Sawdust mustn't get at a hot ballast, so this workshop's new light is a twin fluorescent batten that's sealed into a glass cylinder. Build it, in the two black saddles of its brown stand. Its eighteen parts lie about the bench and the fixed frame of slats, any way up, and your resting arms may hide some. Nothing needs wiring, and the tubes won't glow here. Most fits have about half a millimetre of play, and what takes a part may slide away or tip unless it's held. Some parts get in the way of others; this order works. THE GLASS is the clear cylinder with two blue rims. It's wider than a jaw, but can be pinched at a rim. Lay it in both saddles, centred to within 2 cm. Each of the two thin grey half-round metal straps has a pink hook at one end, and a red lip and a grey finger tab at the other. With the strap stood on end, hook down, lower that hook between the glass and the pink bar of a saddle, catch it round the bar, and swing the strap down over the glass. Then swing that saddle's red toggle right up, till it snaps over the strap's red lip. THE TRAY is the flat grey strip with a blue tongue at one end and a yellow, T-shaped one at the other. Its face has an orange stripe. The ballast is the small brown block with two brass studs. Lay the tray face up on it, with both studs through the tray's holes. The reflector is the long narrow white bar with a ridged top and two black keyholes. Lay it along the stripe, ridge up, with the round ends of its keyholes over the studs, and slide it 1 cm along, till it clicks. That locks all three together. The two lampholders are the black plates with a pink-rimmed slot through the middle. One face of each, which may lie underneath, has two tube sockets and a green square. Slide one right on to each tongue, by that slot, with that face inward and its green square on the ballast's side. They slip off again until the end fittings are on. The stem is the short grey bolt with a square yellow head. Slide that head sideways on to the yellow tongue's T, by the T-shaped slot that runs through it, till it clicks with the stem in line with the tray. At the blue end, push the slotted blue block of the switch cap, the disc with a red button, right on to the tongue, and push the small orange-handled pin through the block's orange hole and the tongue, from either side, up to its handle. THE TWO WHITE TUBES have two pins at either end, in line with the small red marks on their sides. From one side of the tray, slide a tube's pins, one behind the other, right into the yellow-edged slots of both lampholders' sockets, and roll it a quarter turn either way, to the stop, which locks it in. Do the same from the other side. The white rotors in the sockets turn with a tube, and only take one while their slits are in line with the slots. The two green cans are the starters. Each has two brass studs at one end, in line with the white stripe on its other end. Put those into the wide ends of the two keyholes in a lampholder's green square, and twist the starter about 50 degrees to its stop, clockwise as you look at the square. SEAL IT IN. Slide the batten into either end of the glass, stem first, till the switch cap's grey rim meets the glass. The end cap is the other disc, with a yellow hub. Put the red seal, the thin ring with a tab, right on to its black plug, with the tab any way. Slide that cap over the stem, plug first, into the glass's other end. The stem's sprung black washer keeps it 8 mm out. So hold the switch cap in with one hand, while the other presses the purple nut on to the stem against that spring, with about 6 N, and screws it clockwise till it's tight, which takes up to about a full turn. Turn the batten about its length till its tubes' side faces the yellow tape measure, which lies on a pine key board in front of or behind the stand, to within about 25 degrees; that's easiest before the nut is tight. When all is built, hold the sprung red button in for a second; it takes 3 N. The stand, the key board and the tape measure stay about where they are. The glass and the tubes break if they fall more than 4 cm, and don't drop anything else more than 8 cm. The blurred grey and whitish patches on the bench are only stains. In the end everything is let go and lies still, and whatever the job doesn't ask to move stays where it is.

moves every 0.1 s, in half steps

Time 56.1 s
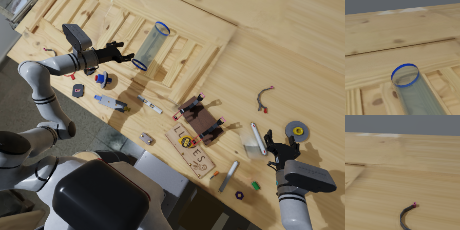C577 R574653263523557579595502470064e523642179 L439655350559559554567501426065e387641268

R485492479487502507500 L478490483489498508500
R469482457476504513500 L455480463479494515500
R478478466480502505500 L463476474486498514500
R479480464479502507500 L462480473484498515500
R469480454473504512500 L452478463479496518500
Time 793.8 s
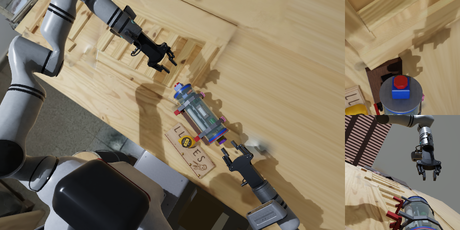C577 R531652254444514581569454556038e533633163 L486637319566565462573458554030e405596308

R507470487483506494500 L497500506
R504482490480506494500 L499500504
R502480490469508497500 L499500504
R503482489466508494500 L499500504
R504492490465508493500 L499500504
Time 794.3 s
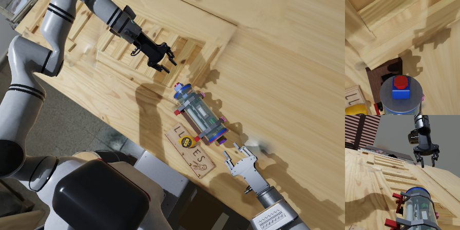C577 R531646252449535579573468561038e535626153 L485636319566565462573458554030e405596308

R502492490465508493500 L499502504
R500492492466508494500 L499502504
R500492492466508494500 L499500504
R500492492465506493500 L499500504
R500490492468506493500e548446517 L499502504
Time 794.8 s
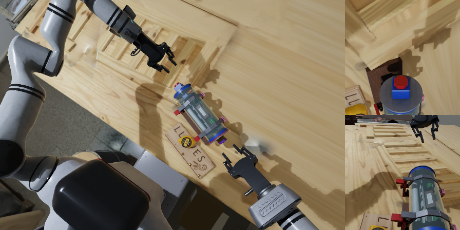C577 R530643250456560567577487562038e544612151 L485636319566565462573458554030e405596308

R501490493469506494500e544448524
R503494494480502494500
R503494494480502494500
R500492492472506497500
R501490496480502494500
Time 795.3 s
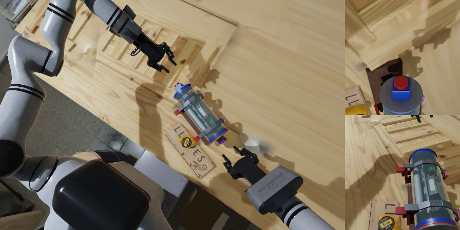C577 R530641249461575554580500560038e553601157 L485637319566565462573458554030e405596308

R501496499493498496500
hold
hold
hold
hold
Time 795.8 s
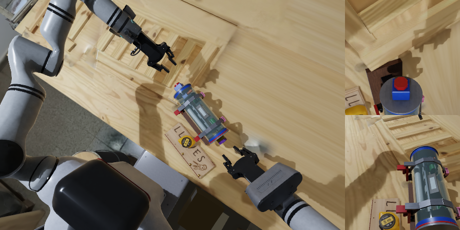C577 R530641248461576552580500560038e554599158 L485637319566565462573458554030e405596308

hold
hold
hold
hold
hold
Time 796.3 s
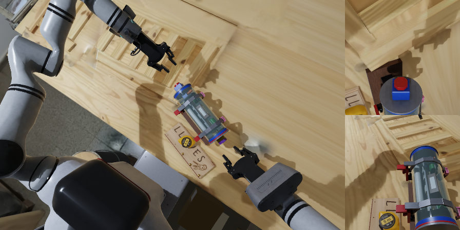C577 R530641248461576552580500560038e554599158 L485637320566565462573458554030e405596308

hold
hold
hold
hold
hold
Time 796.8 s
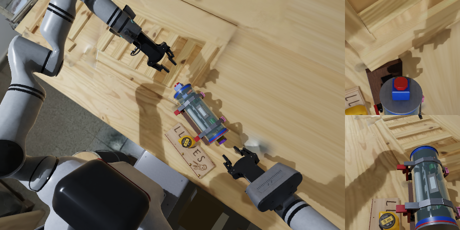C577 R530641248461576552580500560038e554599158 L485637320566565462573458554030e405596308

done
